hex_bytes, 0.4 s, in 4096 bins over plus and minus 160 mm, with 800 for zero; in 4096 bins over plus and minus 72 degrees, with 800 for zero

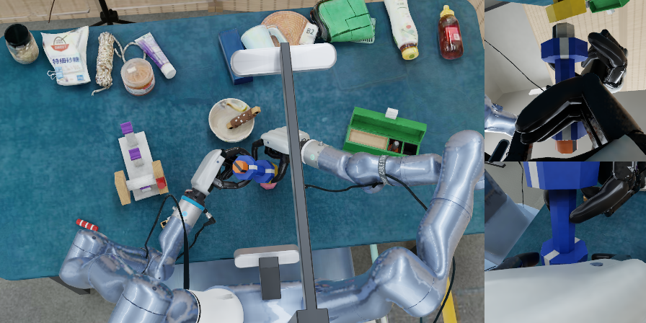R 55 1359 486, -49 71 -50, -57 17 81, 66, tips -9 83 130, -23 137 146, -25 79 89, -39 79 74, -58 82 68. L 24 1315 470, 100 -9 -4, 2 -26 96, 24, tips 3 97 119, 24 117 143, 24 77 86, 39 75 74, 56 75 66. Camera 1474, 0 94 35, 100 0 0

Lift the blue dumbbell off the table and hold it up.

9957B35007E878E7CC4578008008008008008008008008008008008008008008008007F7806800800800FFF800800800800800800800800800800800800800800800
